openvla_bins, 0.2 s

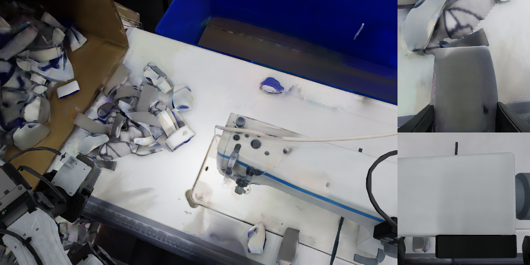R 362 123 498, 16 -1 99, 94 31 -15, 98. L -274 122 763, 15 -16 98, 86 50 -5, 50. Camera 812, 0 -43 -90

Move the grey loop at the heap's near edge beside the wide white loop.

128 128 128 128 128 128 255 147 124 127 129 129 125 120
